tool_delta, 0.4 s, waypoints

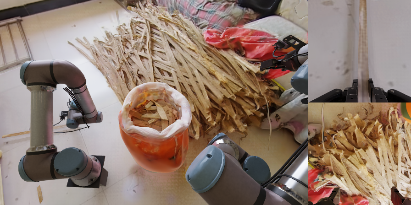R 516 521 506, 2 86 51, -100 1 1, 88. L -634 1231 558, -46 88 -10, -22 0 98, 21. Camera 1265, 2 85 53, 100 -2 0

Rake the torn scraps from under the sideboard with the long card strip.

L526477517496500508479
